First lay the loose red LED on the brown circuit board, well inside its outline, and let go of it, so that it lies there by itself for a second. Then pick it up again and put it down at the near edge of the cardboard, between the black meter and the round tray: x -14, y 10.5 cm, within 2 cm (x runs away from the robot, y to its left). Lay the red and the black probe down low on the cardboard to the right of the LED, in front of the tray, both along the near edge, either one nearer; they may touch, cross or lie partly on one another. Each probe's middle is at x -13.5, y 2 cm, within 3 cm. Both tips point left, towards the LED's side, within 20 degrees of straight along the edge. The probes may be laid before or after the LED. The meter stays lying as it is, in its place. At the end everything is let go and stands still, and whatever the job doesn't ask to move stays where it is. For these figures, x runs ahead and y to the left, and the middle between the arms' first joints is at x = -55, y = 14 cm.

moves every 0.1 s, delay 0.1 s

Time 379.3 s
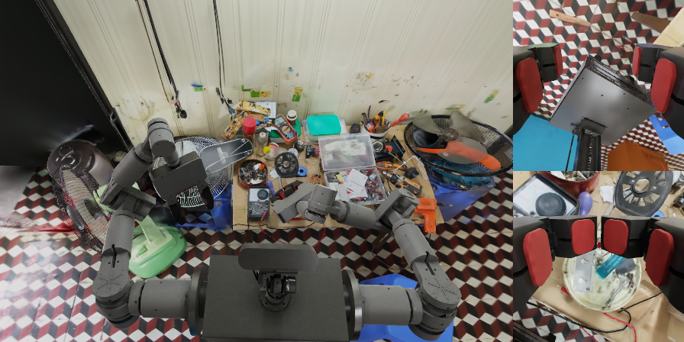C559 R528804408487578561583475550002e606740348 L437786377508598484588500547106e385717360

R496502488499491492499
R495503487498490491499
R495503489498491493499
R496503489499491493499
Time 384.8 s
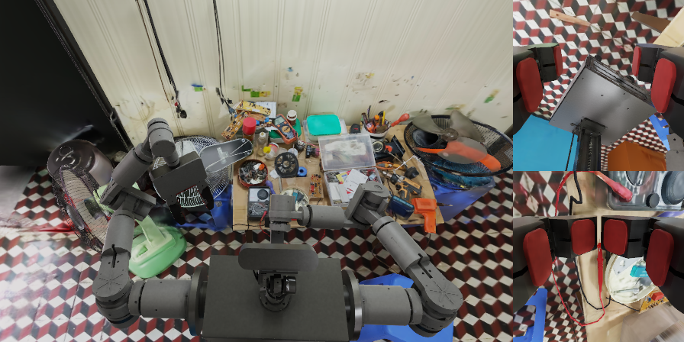C559 R518821381501590543503457590002e583729347 L437786377508598484588500547106e385717360

R500502500
R499503500499500500499
R499503500
R500502500
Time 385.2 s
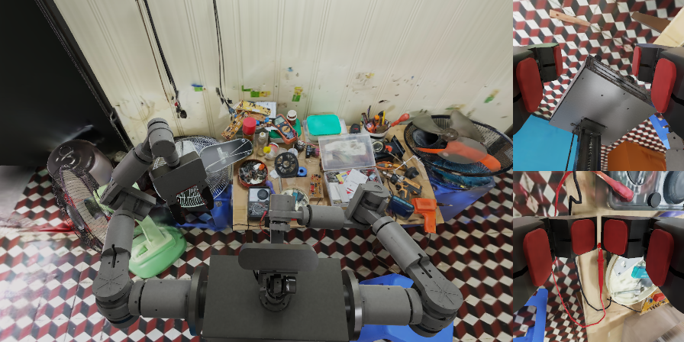C559 R518822382501591542504458591002e583729346 L437786377508598484588500547106e385717360

R500502500
R500503500e501507499
R500502500e502507499
R500503500
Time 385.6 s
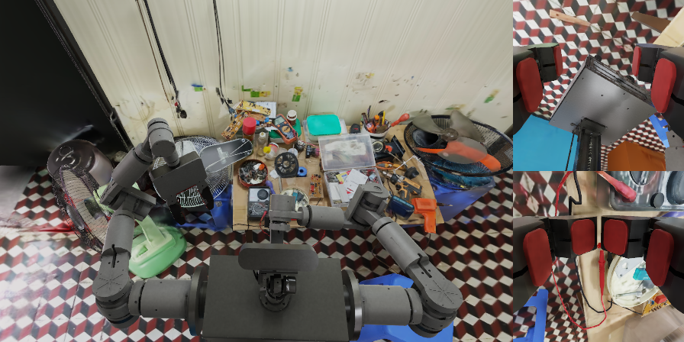C559 R518823382501591542504458591002e583730346 L437786377508598484588500547106e385717360

R500503501
R500502501
R500502500
R500503500
R500503501
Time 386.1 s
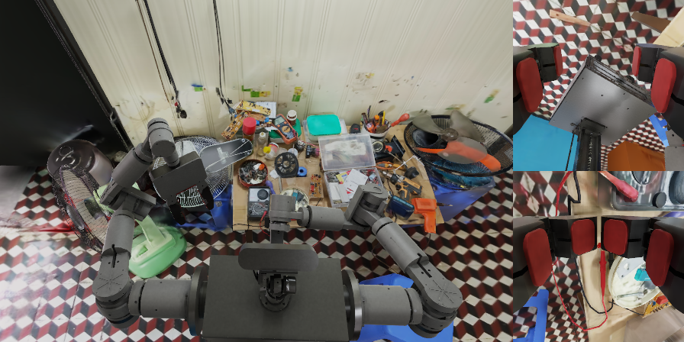C559 R518824381501591542504458591002e583732346 L437786377508598484588500547106e385717360

R500502501
R500502500
R500502500
R500503501
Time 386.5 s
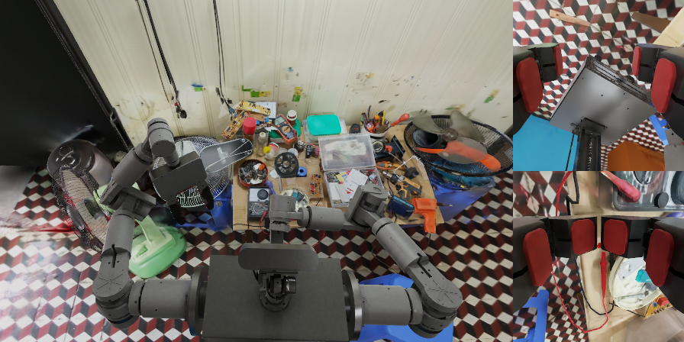C559 R518825382501591542504458591002e583732346 L437786377508598484588500547106e385717360

R500503501
R500502501
R500502501
R500503500e502507498
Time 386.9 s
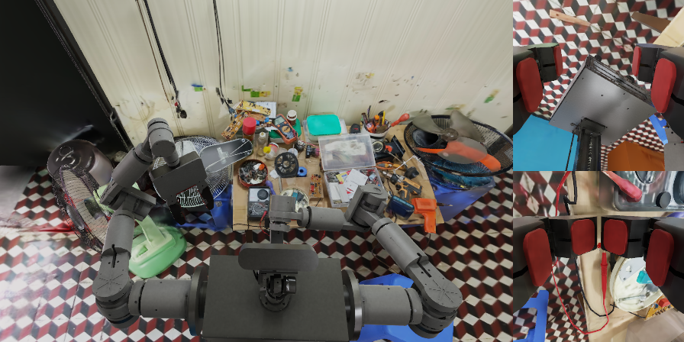C559 R518826382501591542504458591002e583732346 L437786377508598484588500547106e385717360

Re501507498
hold
hold
hold
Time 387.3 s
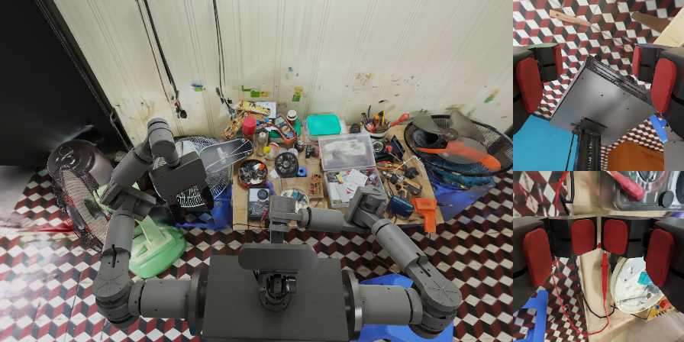C559 R518827382501591542504458591002e583734345 L437786377508598484588500547106e385717360

hold
R499500500500499500514
R499500500500499500505
R500499500500500500505
R500500500
R500500500500500500505
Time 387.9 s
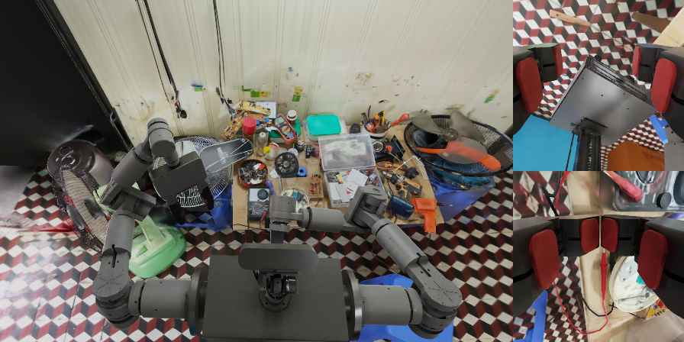C559 R518826382501591542503458591003e583734345 L437786377508598484588500547106e385717360

R500500500500500500505
hold
hold
hold
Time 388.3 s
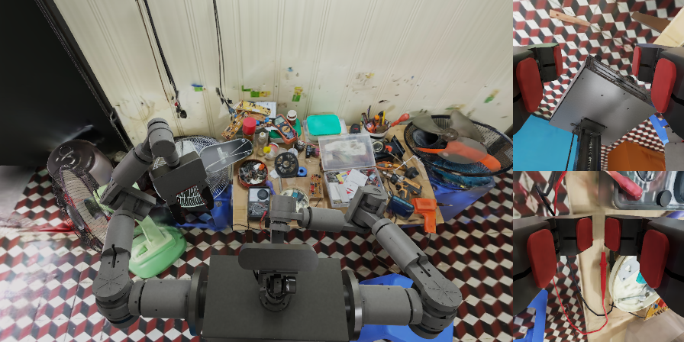C559 R519826382501591542503458591008e584734345 L437786377508598484588500547106e385717360

hold
hold
R500500500500500500505
R500500500500500500505
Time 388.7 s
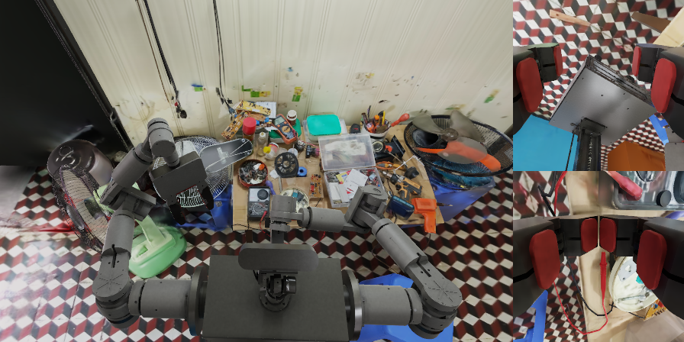C559 R519826382501591542503458591003e584734345 L437786377508598484588500547106e385717360

R500500500500500500505
hold
hold
hold
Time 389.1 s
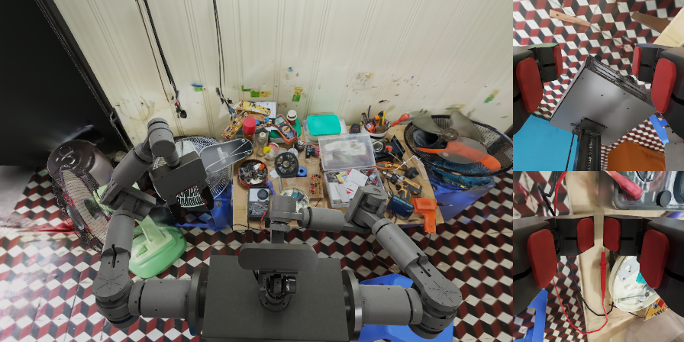C559 R519826382501591542503458591005e584734345 L437786377508598484588500547106e385717360

hold
hold
hold
hold
R499500500500500500505
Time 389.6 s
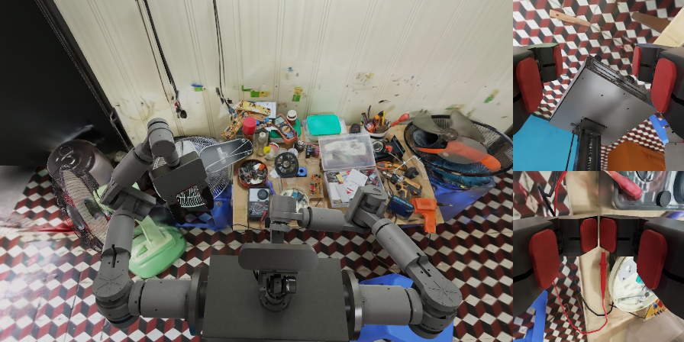C559 R519826382501591542503458591003e584734345 L437786377508598484588500547106e385717360

R500500500500500500505
hold
hold
hold
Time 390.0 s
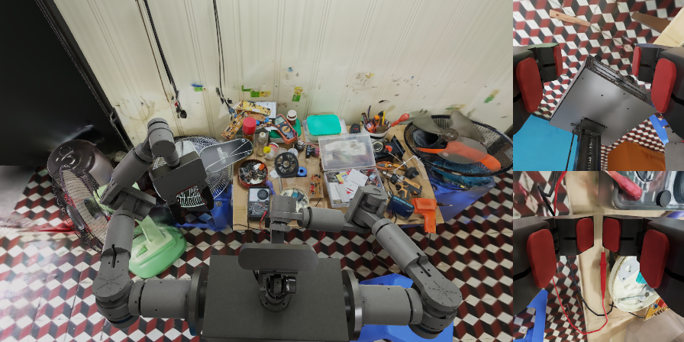C559 R519826382501591542503458591003e584734345 L437786377508598484588500547106e385717360

hold
hold
R500500500500500500505
R500500500500500500505
R499500500500500500505
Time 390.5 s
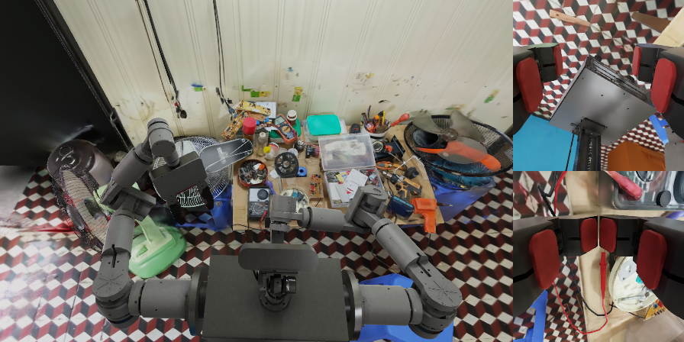C559 R519826382501591542503458591003e584734345 L437786377508598484588500547106e385717360

R500500500500500500505
hold
hold
hold
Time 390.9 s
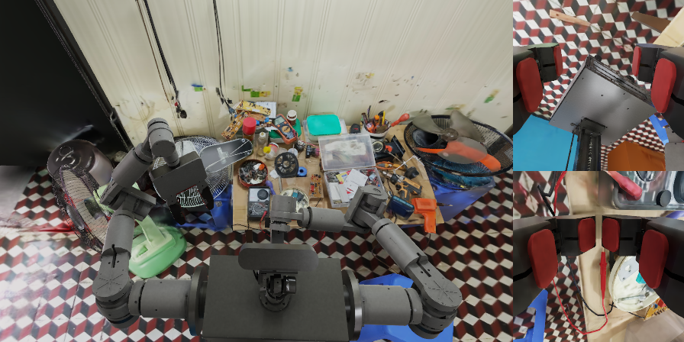C559 R519826382501591542503458591003e584734345 L437786377508598484588500547106e385717360

hold
R500500500500500500505
R500500500500500500505
hold
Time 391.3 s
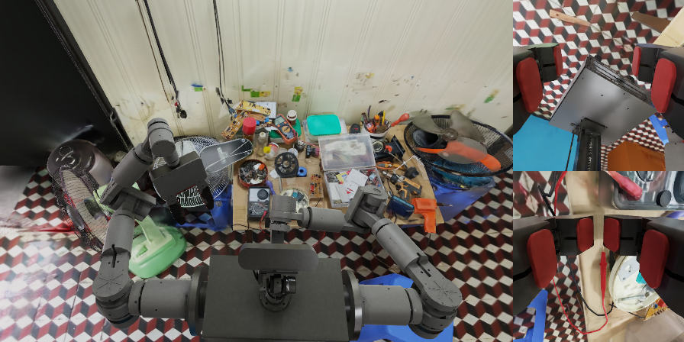C559 R519826382501591542503458591008e584734345 L437786377508598484588500547106e385717360

hold
hold
hold
R500500500500500500505
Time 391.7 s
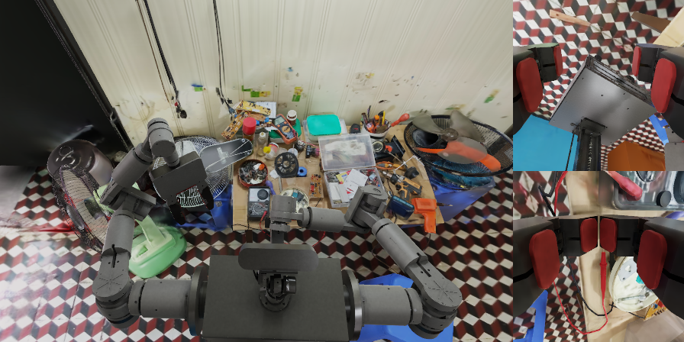C559 R519826382501591542503458591003e584734345 L437786377508598484588500547106e385717360

R500500500500500500505
hold
hold
hold
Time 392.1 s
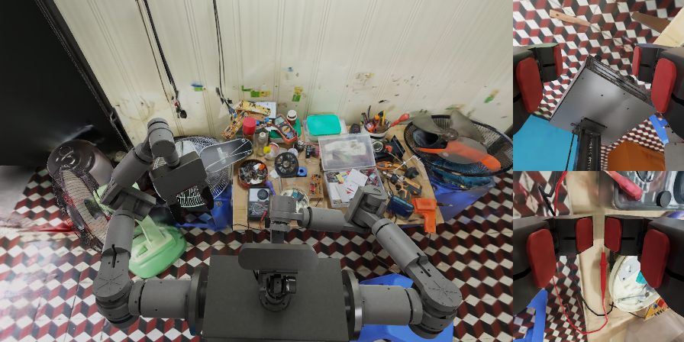C559 R519826382501591542503458591006e584734345 L437786377508598484588500547106e385717360

R500494500500500500505
R500488500500500500505
R500484500500500500512
R500482499500500500513
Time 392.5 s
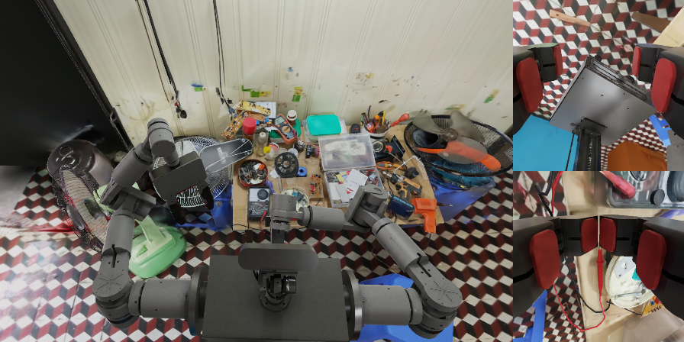C559 R519823383502591542504458591010e583732346 L437786377508598484588500547106e385717360

R500479498500500500535
R501475498500500500524
R502474498500500500540
R503477499500500500540
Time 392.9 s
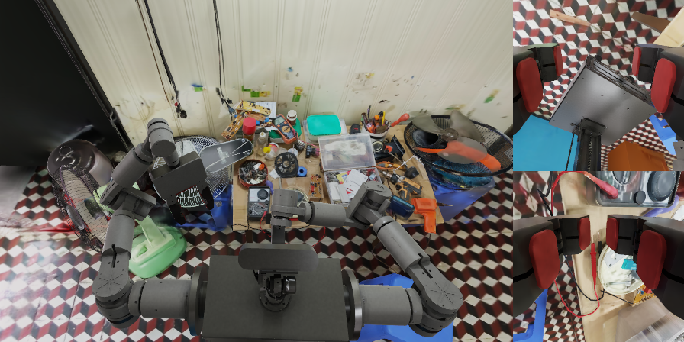C559 R519814382502591542504458591049e583728347 L437786377508598484588500547106e385717360

R504482499500500500540
R505487500500500500540
R504491500500500500511
R502495500500500500513
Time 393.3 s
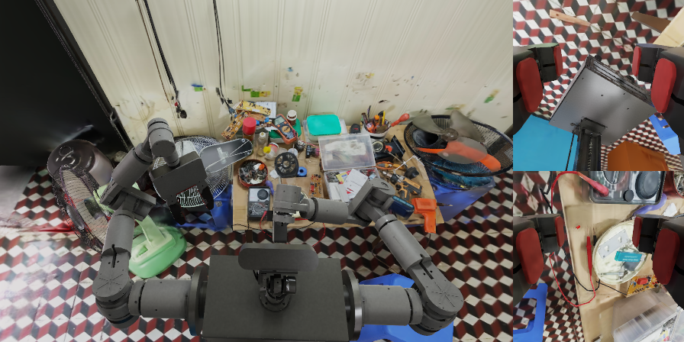C559 R520806382501591542504458591106e583724348 L437786377508598484588500547106e385717360

hold
hold
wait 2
R503502495497500500500
R507503490493501500500
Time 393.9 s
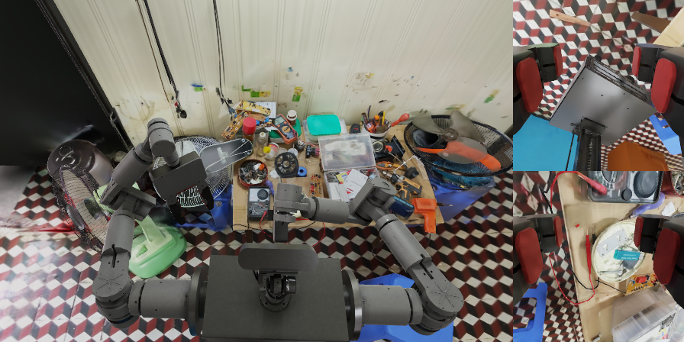C559 R521806382501591542504458591106e583724348 L437786377508598484588500547106e385717360

R508504489492502500500
R507504489492502500500
R506503490493501500500
R506503491494501501500
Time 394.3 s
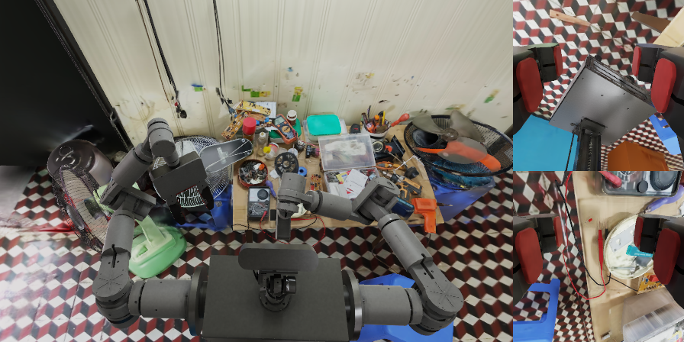C559 R523807377501595532506468595106e585724349 L437786377508598484588500547106e385717360

R507504490493502501500
R508504489492502500500e508497503
R508504488492502500500e508496503
R507503491494501500500
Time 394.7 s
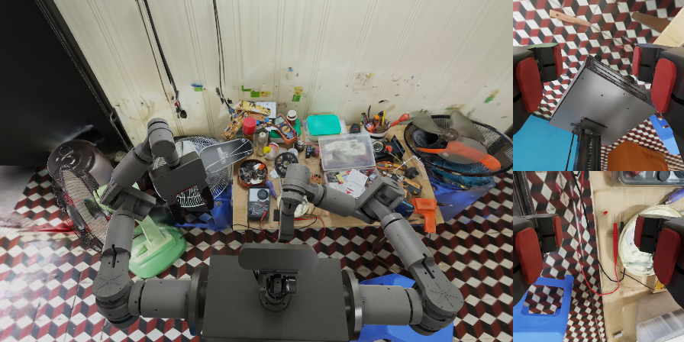C559 R527809372501598521509479597106e588724350 L437786377508598484588500547106e385717360

R506503491494501500500
R507503489493502501500
R508504488492502501500
R508504489492502500500
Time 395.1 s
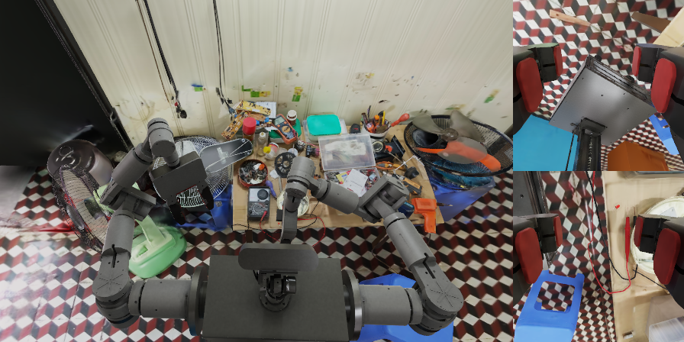C559 R529810368500599512511488599106e591725350 L437786377508598484588500547106e385717360

R506503491493501500500
R505506492494501500500
R506508492494501500500
R506509491493502501500
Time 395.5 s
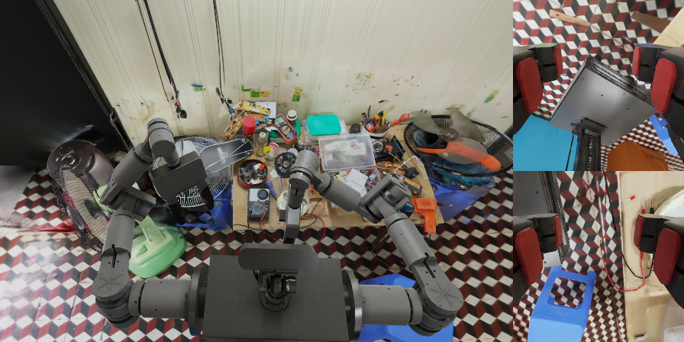C559 R532812364500600501513499599106e593726351 L437786377508598484588500547106e385717360

R504506494495501501500
R502508498e504499501
R501510500e503500501
R500510500
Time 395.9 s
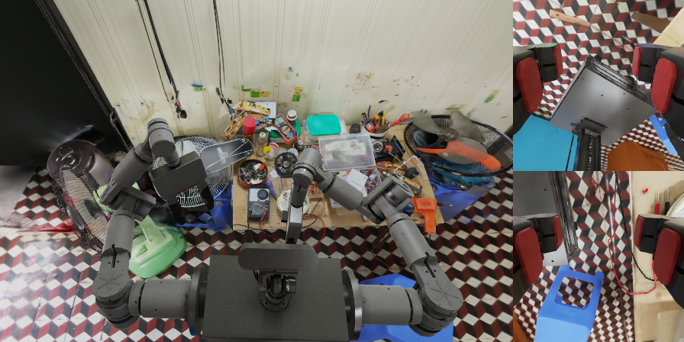C559 R533815362499600495514505599106e596728351 L437786377508598484588500547106e385717360

R500507501
R500507500
R500507501
R500507502
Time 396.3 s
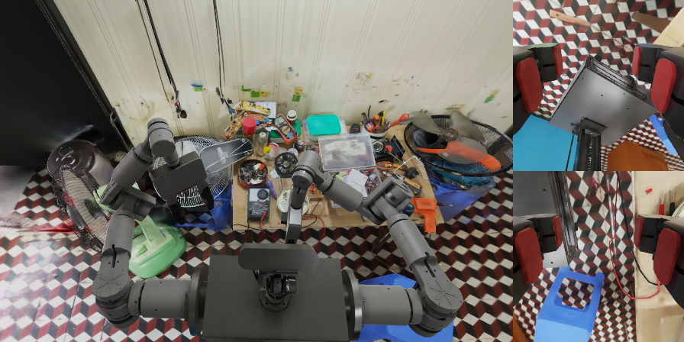C559 R533818361498600495514505599106e596729350 L437786377508598484588500547106e385717360

R501506502
R501504501
R500502502
R500500504
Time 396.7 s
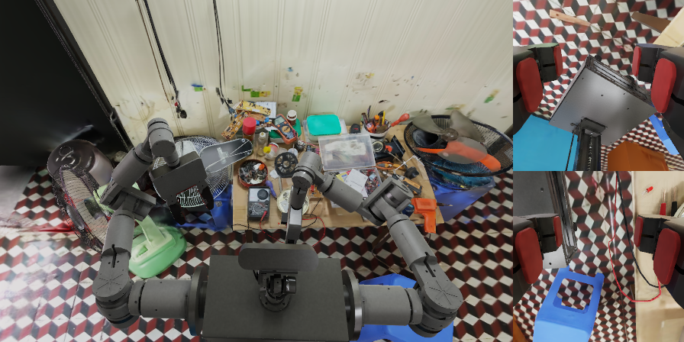C559 R533820362499600495514505599106e597730350 L437786377508598484588500547106e385717360

R501500505
R500500504
R500500503
R500500503
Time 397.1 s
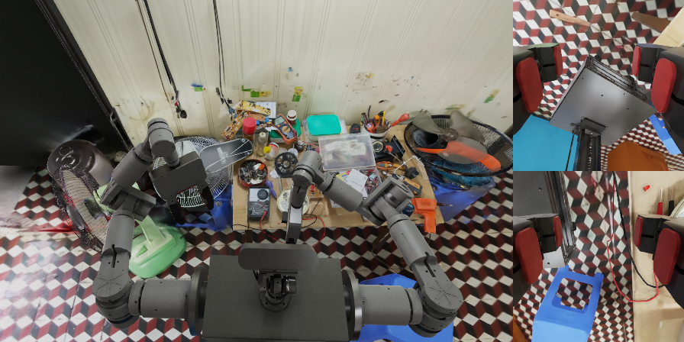C559 R534821363499600495514506599106e597730350 L437786377508598484588500547106e385717360

R500500503
R501500503
R501500503
R500500503
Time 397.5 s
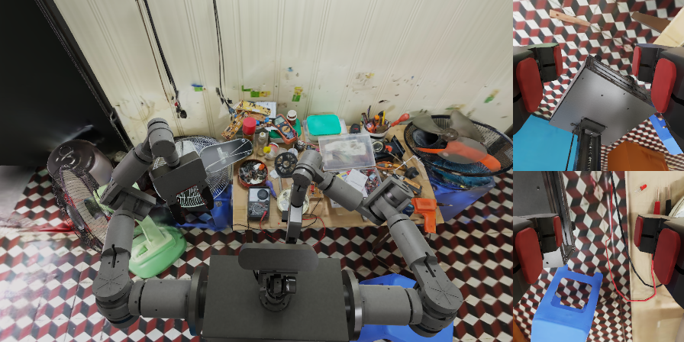C559 R534821364499600495514506599106e597730350 L437786377508598484588500547106e385717360

R500500502
R500500502
R500500502e501494502
R500500503e501494502
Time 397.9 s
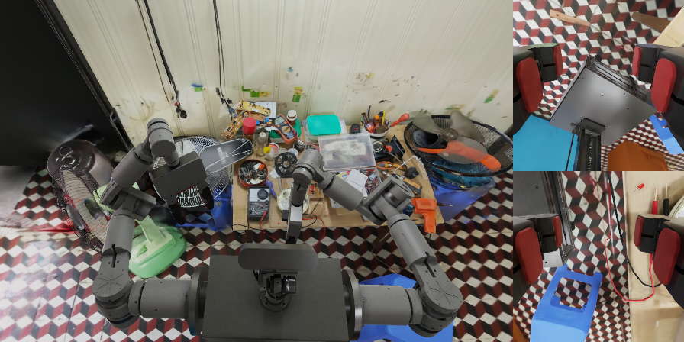C559 R534821366499600495514505599106e597729351 L437786377508598484588500547106e385717360

R499499503
R501500502
R501500503
R500500503
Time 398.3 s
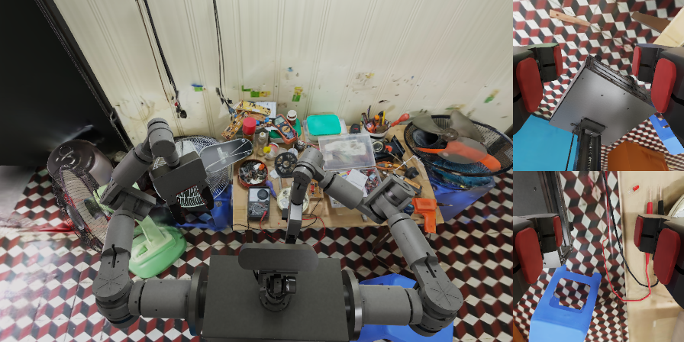C559 R534821367499600495514505599106e597728351 L437786377508598484588500547106e385717360

hold
hold
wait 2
R495500497503499500500
R490499494506497501500
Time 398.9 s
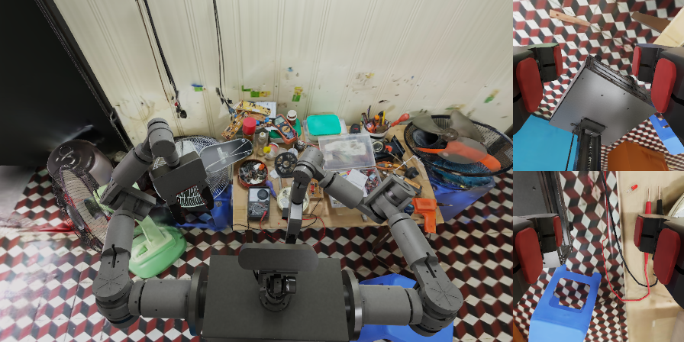C559 R534821367499600496514504599106e597728351 L437786377508598484588500547106e385717360

R487500497508495502500
R487503501509495502500
R488503503509495502500
R491503502506496502500
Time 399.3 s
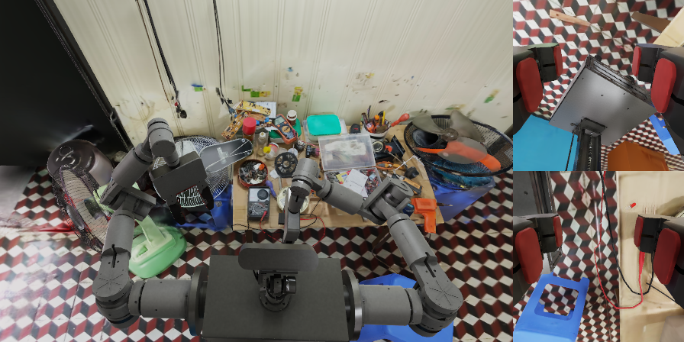C559 R529821367497600507507493600106e597729351 L437786377508598484588500547106e385717360

R492502502505497502500
R492503503506497501500
R491503503507496501500
R492503503506497501500
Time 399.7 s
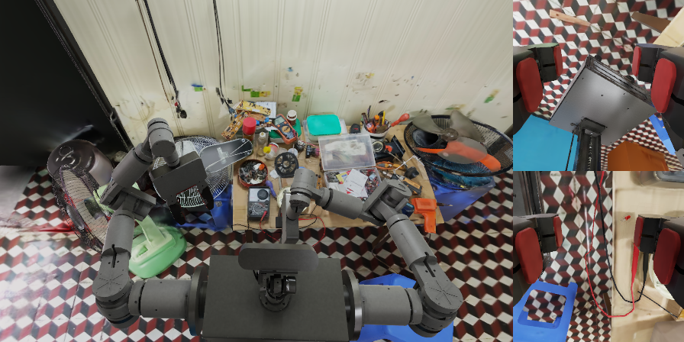C559 R526822368494599516502484599106e597731350 L437786377508598484588500547106e385717360

R493502503505498501500
R496501502503498501500
R497502502
R496502504501499500500
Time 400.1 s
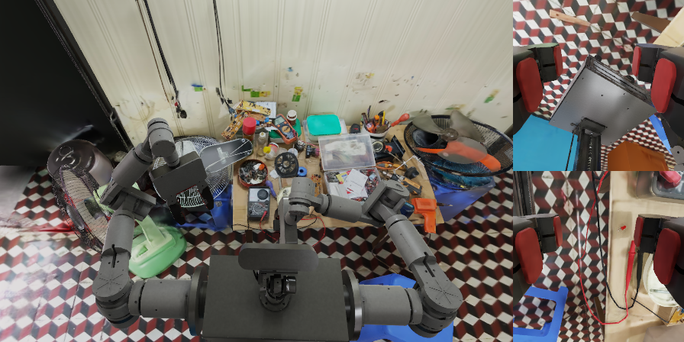C559 R523823369492597522498478598106e597731350 L437786377508598484588500547106e385717360

R497502504
R497502503501500501500
R498502504502500501500
R499501502
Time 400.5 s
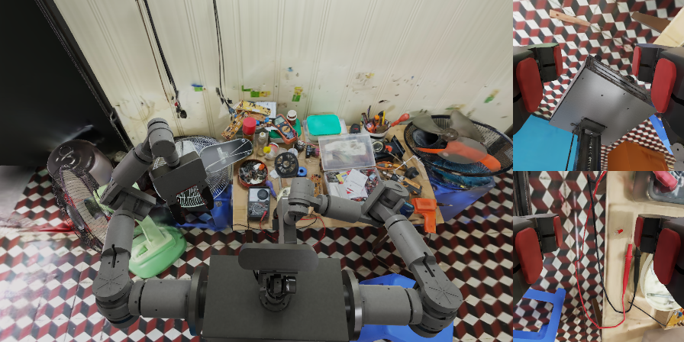C559 R522824371492597523498476597106e596732350 L437786377508598484588500547106e385717360

R499501502
R499501503
R499501503
R500501502
